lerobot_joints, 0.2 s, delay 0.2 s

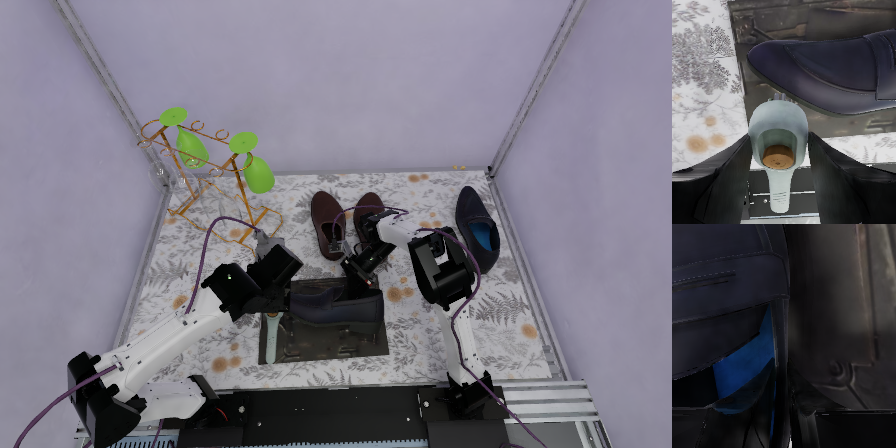R joints 24 132 93 -67 -55 -42, 266 -51 44, -47 68 -56, 61 -21 -77, 8. L joints -48 74 70 -63 -20 -41, 207 134 183, 51 -2 -86, -5 -100 0, 43. Camera -123 -7 973, 56 -1 -83, -2 -100 0
{"right_j1.pos": 23.8, "right_j2.pos": 132.1, "right_j3.pos": 92.6, "right_j4.pos": -66.5, "right_j5.pos": -55.0, "right_j6.pos": -41.7, "right_grip.pos": 9, "left_j1.pos": -47.8, "left_j2.pos": 74.2, "left_j3.pos": 69.8, "left_j4.pos": -62.6, "left_j5.pos": -20.2, "left_j6.pos": -40.6, "left_grip.pos": 47}

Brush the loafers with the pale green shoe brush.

{"right_j1.pos": 24.4, "right_j2.pos": 132.8, "right_j3.pos": 92.0, "right_j4.pos": -65.5, "right_j5.pos": -55.4, "right_j6.pos": -42.5, "right_grip.pos": 0, "left_j1.pos": -58.0, "left_j2.pos": 77.4, "left_j3.pos": 68.1, "left_j4.pos": -56.8, "left_j5.pos": -23.5, "left_j6.pos": -53.5, "left_grip.pos": 0}
